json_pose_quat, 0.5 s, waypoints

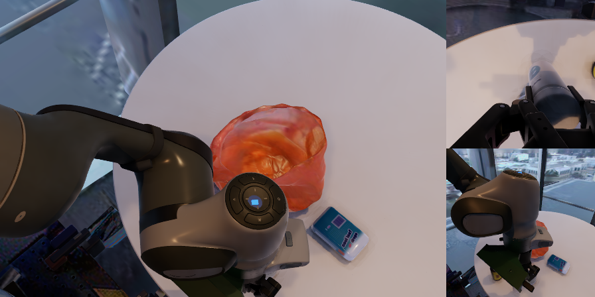R 343 -230 121, -1 5 -100, -10 99 5, 42. Camera 160 -379 995, 34 34 -87, 71 -71 0
{"arm": {"position": [0.343, -0.230, 0.121], "rotation": [0.006, 0.049, -0.998, -0.023], "gripper": 0.042}}

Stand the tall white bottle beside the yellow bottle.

{"arm": {"position": [0.346, -0.206, 0.102], "rotation": [-0.002, 0.006, -1.000, -0.004], "gripper": 0.002}}
